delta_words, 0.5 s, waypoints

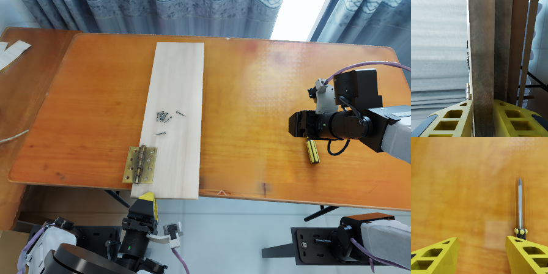R 254 534 312, -19 85 49, 98 18 6, 46. L -138 592 136, 19 13 97, -1 99 -13, 19. Camera 620, 0 89 46, 100 0 0

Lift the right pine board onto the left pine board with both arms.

R right 35 down 15 near 43 tipnear 4 cw 1 tipright 8 open 2 L right 0 tipaway 0 close 19
